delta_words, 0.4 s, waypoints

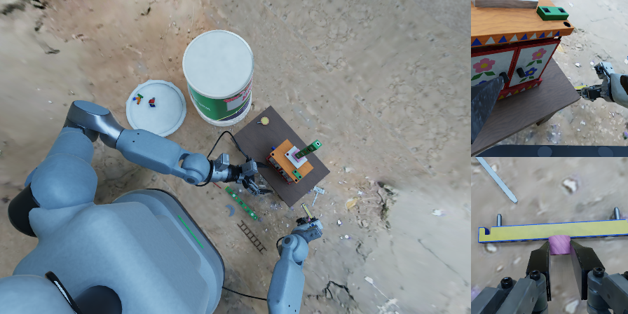R 349 1189 -131, 44 86 25, 49 0 -87, 18. L 133 920 47, 90 42 -10, 9 -40 -91, 101. Camera 1205, 0 99 14, 100 0 0

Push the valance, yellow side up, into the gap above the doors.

R right 1 tipaway 0 close 18 L right 0 tipaway 0 open 1
